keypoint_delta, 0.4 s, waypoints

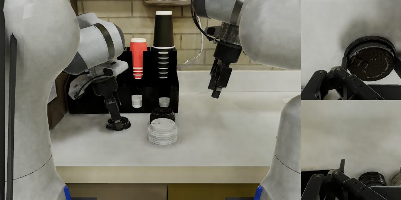R 201 250 760, -24 97 3, -10 0 -99, 87. L -111 341 737, 24 97 6, -25 0 97, 76. Camera 352, 0 34 94, 100 1 0

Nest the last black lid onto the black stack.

R500500500501501504500500495 L518435495509499463490500540
